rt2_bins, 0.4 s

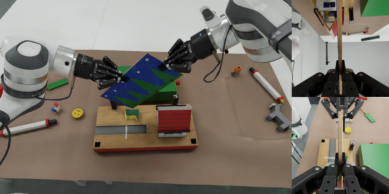R 422 -49 394, -6 79 -61, 100 7 0, 7. L 417 79 337, 5 -91 -42, 100 4 3, 7. Camera -2 -10 827, 57 2 -82, 4 -100 0

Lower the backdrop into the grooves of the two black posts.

0 128 128 127 128 128 130 189 128 128 128 129 128 128 255
